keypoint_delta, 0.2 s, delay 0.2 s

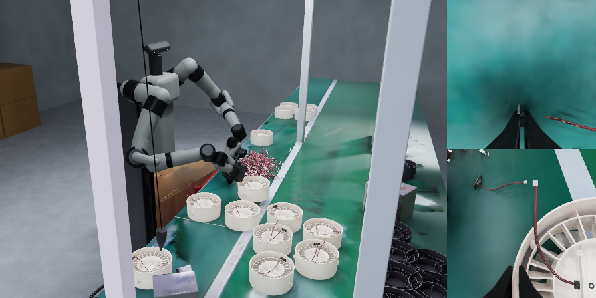R 78 756 1679, 36 71 61, 85 1 -52, 5. L 31 830 1815, 0 100 0, 65 0 76, 3. Camera 845, 0 34 94, 100 0 0

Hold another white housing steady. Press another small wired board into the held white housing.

R423504553537501476523501474 L500429497497500497503500504
